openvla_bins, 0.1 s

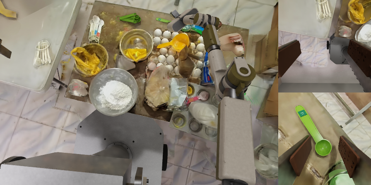R 196 -405 1109, -18 -31 93, 79 -61 -5, 47. L -512 -141 697, 3 23 97, 100 6 -5, 84. Camera 1041, -4 -20 -98

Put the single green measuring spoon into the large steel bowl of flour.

129 128 129 128 128 128 126 128 128 128 128 128 128 255
